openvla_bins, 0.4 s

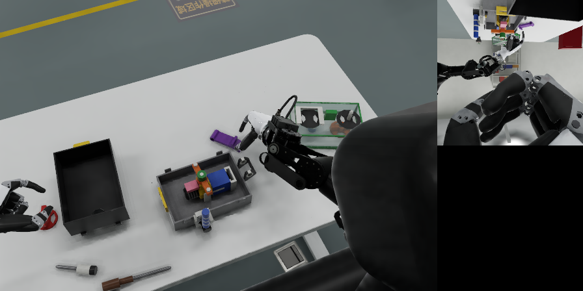R 53 -17 1139, -77 21 60, 23 -80 56, 50, tips -68 107 189, -74 178 204, -73 119 151, -92 124 140, -112 129 130. L -320 100 808, 82 -26 51, -53 -70 48, 34, tips 49 111 185, 52 182 195, 53 126 143, 74 131 135, 94 134 126. Camera 968, 0 -56 -83

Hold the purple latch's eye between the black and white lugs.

122 133 137 128 128 128 153 128 128 128 128 128 128 128 128 128 128 128 128 128 128 128 128 128 128 128 128 128 112 128 128 128 128 128 128 128 128 128 128 128 128 128 128 128
